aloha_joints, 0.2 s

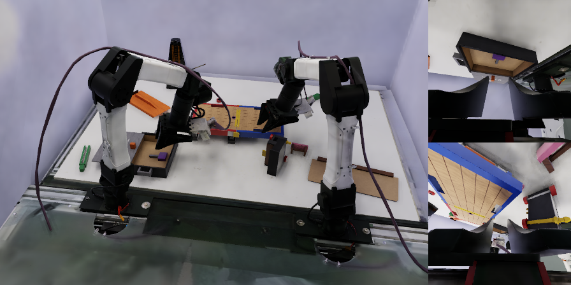R joints 22 106 82 -54 -12 85, 331 -99 90, 10 26 -96, -88 -43 -20, 34. L joints -35 96 65 -69 -12 39, 214 224 80, -1 27 -96, -96 -25 -6, 49. Camera -714 -79 863, 77 11 -63, 14 -99 0
[-0.616, 1.667, 1.142, -1.207, -0.207, 0.674, 0.53, 0.384, 1.857, 1.423, -0.946, -0.208, 1.492, 0.38]

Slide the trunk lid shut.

[-0.543, 1.549, 1.159, -1.245, -0.200, 0.489, 0.54, 0.439, 1.807, 1.390, -0.842, -0.266, 1.298, 0.39]
